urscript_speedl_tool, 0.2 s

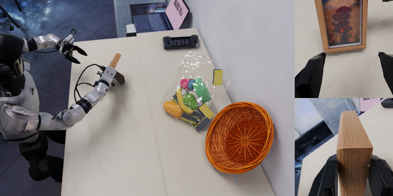R -183 834 954, 18 8 98, 86 47 -20, 28. L -339 835 1050, 86 38 -34, -36 -1 -93, 63. Camera 979, 0 73 68, 100 1 0

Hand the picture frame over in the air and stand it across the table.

speedl(in_tool([-0.003, -0.003, 0.017, -0.04, 0.02, 0.02]), a=5) # right
rq_move(255) # right
speedl(in_tool([0.000, 0.000, 0.000, 0.00, 0.00, 0.00]), a=5) # left
rq_move(59) # left
